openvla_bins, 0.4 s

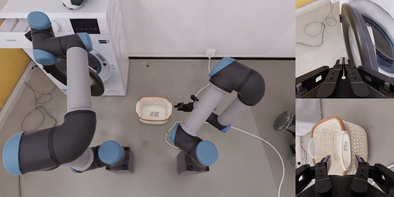R 246 78 1292, -73 11 67, 65 44 62, 47. L -519 -230 868, -34 25 91, 53 -74 41, 1. Camera 1373, -1 -48 -87

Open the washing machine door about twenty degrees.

128 128 128 128 128 128 139 128 128 128 128 128 128 0
